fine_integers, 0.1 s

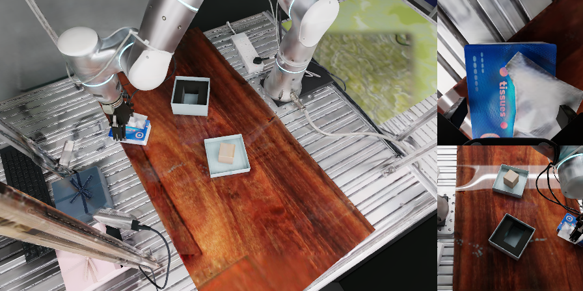R 663 -94 34, 0 0 -100, -57 -82 0, 95. Camera 610 508 893, -23 -39 -89, -88 47 3
66299,-9356,3370,29984,-9342,-36,9543

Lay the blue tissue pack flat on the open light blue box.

66231,-9572,2282,29947,-9358,-16,9576
